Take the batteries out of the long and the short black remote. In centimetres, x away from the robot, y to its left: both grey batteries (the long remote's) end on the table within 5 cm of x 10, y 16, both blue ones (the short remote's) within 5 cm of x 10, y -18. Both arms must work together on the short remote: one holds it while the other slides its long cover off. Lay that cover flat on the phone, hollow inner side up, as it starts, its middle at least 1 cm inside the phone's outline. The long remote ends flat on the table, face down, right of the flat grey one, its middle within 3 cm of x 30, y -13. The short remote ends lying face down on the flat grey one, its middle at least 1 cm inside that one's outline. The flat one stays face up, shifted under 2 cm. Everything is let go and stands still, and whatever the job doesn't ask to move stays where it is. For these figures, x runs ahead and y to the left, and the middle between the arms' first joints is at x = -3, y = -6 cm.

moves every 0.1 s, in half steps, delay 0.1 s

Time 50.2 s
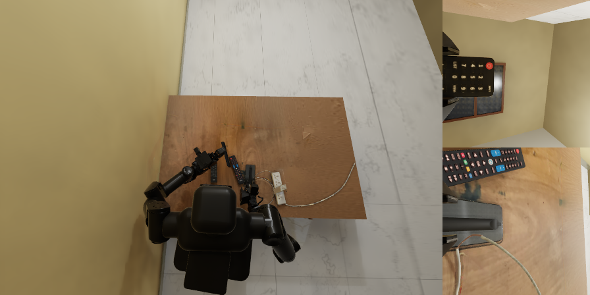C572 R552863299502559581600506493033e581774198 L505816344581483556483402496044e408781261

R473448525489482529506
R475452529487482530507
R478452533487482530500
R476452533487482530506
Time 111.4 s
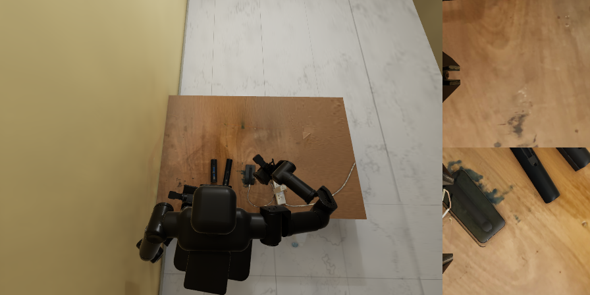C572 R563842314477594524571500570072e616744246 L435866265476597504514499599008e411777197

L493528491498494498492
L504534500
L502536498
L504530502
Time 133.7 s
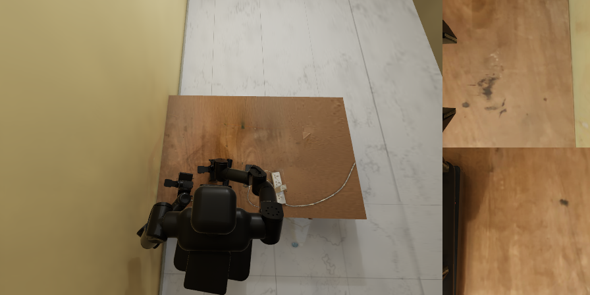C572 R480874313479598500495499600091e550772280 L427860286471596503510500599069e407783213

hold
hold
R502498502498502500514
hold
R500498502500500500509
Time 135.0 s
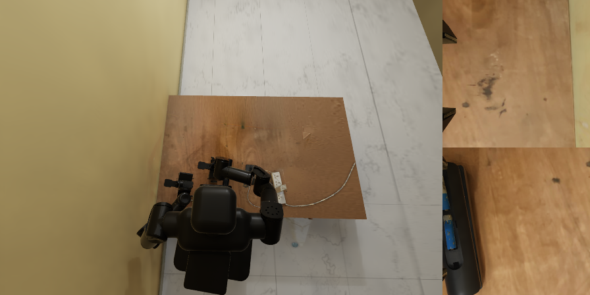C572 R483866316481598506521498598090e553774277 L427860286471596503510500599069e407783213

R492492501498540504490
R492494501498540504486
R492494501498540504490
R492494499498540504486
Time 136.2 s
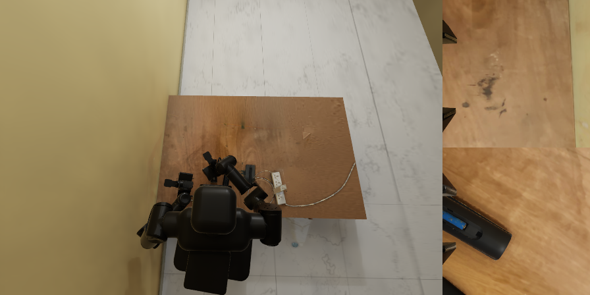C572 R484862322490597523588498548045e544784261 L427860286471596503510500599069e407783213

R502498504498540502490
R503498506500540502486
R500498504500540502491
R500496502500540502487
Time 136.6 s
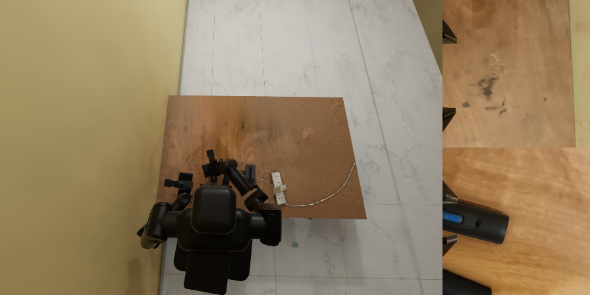C572 R485861324496597525598499521030e544785258 L427860286471596503510500599069e407783213

R498496502500538502490
R496500496498522502493
R493500495
R496502496
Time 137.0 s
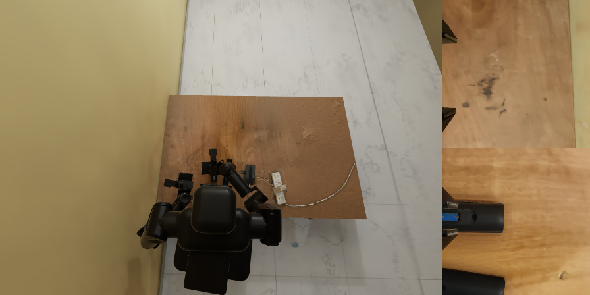C572 R485860324499597525600500503021e544786257 L427860286471596503510500599069e407783213

R496502496
R496500496
R496500498
hold
hold
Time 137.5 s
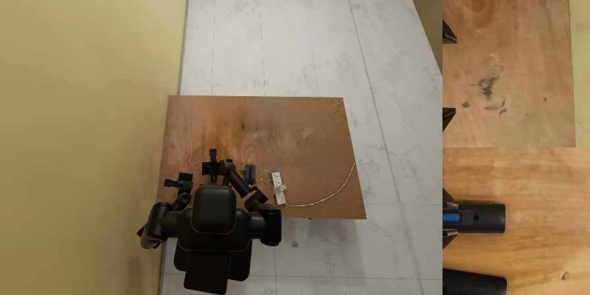C572 R485860324499597525600500503021e544786257 L427860286471596503510500599069e407783213

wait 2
R498518502
R498532504
R502536504
R503528506
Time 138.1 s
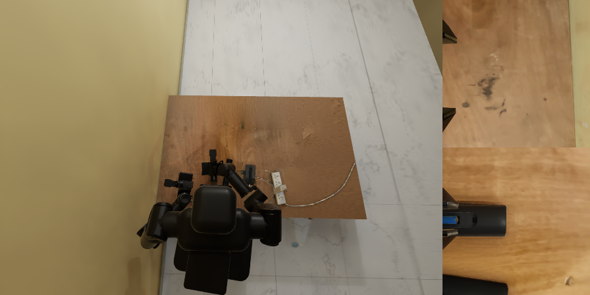C572 R484865324499597525600501503021e544785259 L427860286471596503510500599069e407783213

R500514504e513492525
R500512504e515490524
R507514507
R509516507
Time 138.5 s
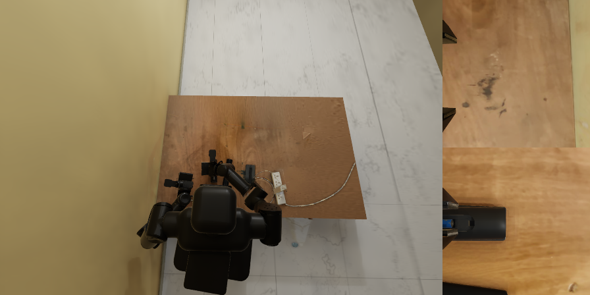C572 R483868325499597525600501503021e545784262 L427860286471596503510500599069e407783213

R505514505
R503510506
R498508504502500500493e509490521
R501510506502500500493e509488523
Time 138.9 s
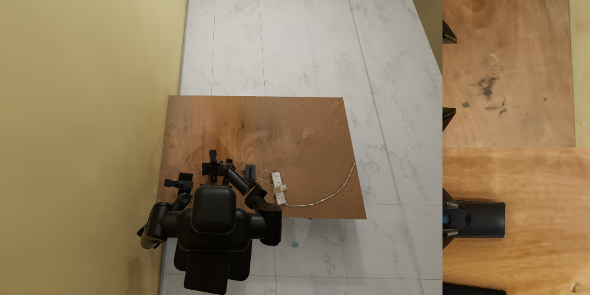C572 R483871325498597525600502502019e545783263 L427860286471596503510500599069e407783213

R509508507502496496482
R510506503500498498485
R506504499500500498492
R506504497500500498492
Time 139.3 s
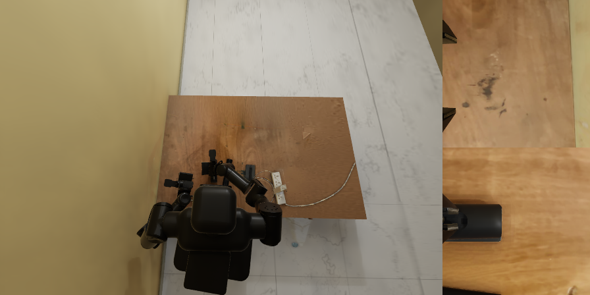C572 R483871326499597526600501504009e546782265 L427860286471596503510500599069e407783213

R506504497500500498492
R506504497
R506504497
R506504497
R506504499
R506504499
R506490497
R506474497
R507446493
R511426489
R525450471e560506481
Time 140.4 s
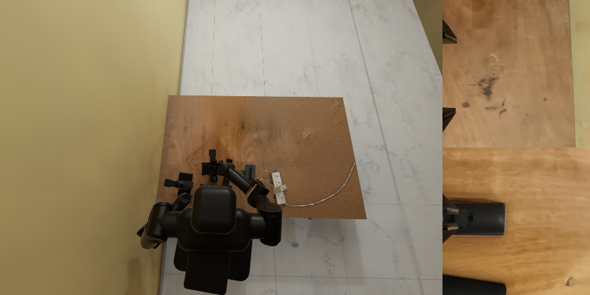C572 R485862324500597525600498504009e551783263 L427860286471596503510500599069e407783213

R537484451e567506472
R549504438
R545504434
R543504437498500502492
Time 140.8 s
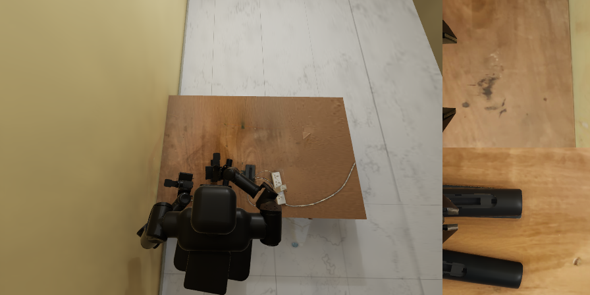C572 R493860314500597526600499504009e563784257 L427860286471596503510500599069e407783213

R547504436
R530502460
R530502460
R537500453
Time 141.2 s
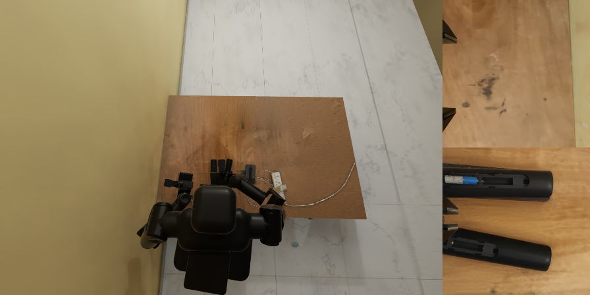C572 R500860305499597525600500503009e572784249 L427860286471596503510500599069e407783213

R549504440
R531502458
R527502459498500500492
R535500452
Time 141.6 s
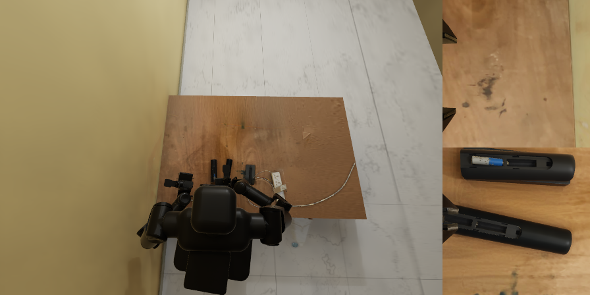C572 R507861295499597525600500503009e580782242 L427860286471596503510500599069e407783213

R547504440
R531502458
R529502456
R534502450
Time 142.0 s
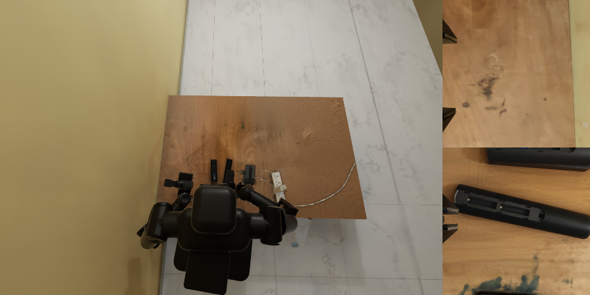C572 R514862287499597525600500503009e587779235 L427860286471596503510500599069e407783213

R547504436
R529502456
R526516461e514488466
R528528463e512490464
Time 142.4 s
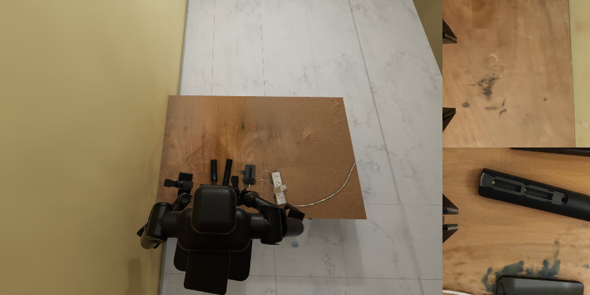C572 R521863278499597525600500504009e593776229 L427860286471596503510500599069e407783213

R530526460
R518532480
R505534495
R502534500
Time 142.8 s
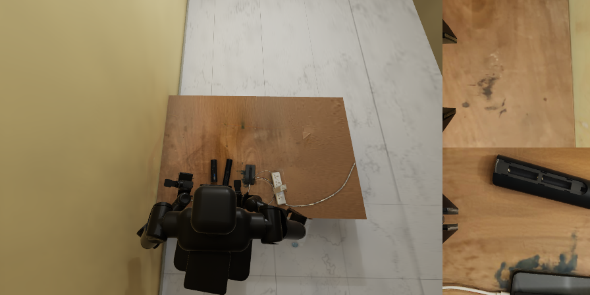C572 R525870273499597524600500503009e593775226 L427860286471596503510500599069e407783213

R500528500
R500522502
R500516502
R498514502
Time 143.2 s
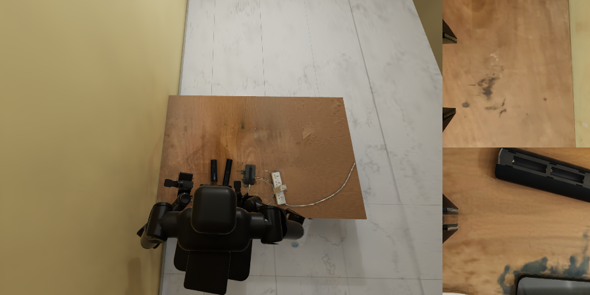C572 R525875272500597524600500503009e592776226 L427860286471596503510500599069e407783213

R498514502
R498514502
R498514504
R498508504
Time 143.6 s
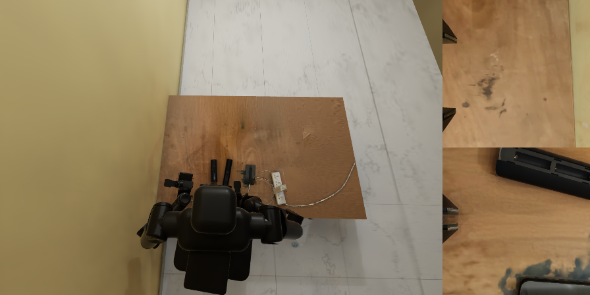C572 R525878272500597524600500503009e590777226 L427860286471596503510500599069e407783213

R498502504
R498500504
R498500504
hold
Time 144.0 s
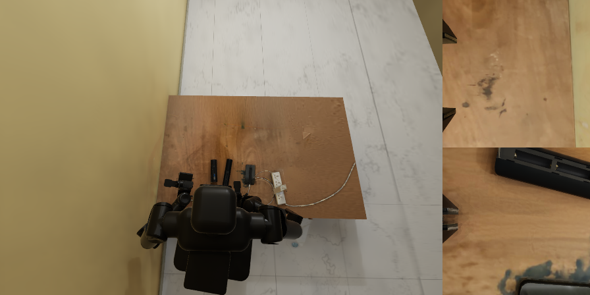C572 R525878272499597524600500503009e590777226 L427860286471596503510500599069e407783213

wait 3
R498500500498500500514
R500500500498500500512
R500454500500500500509
R500408500
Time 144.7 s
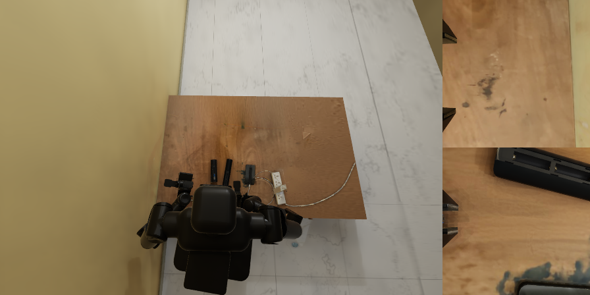C572 R525876272500597524600499503019e591777226 L427860286471596503510500599069e407783213

R484402514
R471418524498498502500
R454452536
R442476551500500502500e450536524
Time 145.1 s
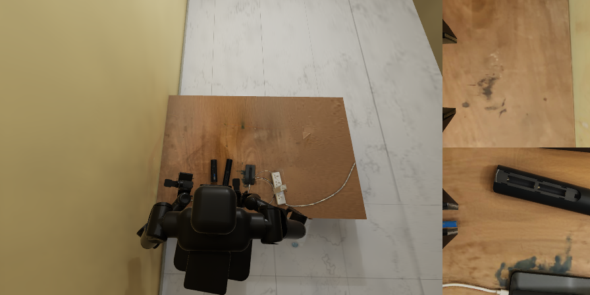C572 R520860276500597522600499504019e592776228 L427860286471596503510500599069e407783213

R439490547e440538525
R443496547498502500500
R443500547496500500500
R440500551
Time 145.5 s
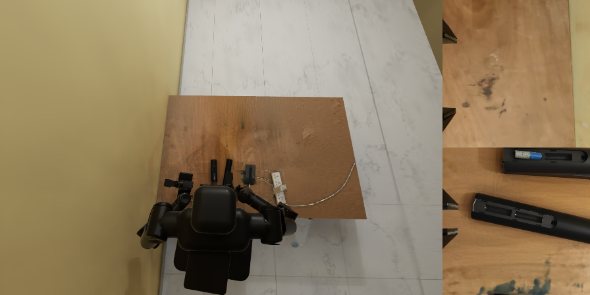C572 R509859284499598521600500504019e582782233 L427860286471596503510500599069e407783213

R460500535
R459500531498500500500
R452502536
R441500545498500500500
